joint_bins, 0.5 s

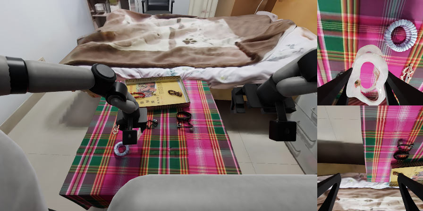R joints 49 97 99 -141 18 -51 -89, 348 -200 216, 32 -1 -95, 2 100 -1, 89. L joints -75 57 -88 -108 -37 -35 -53, 377 154 68, -1 -1 -100, -7 100 -1, 46. Torso joints 320. Base. Camera 64 62 528, 70 1 -72, 0 -100 -1

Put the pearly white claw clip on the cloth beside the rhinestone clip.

128 128 128 128 128 128 128 253 139 114 145 168 116 101 140 114 128 128 128 128
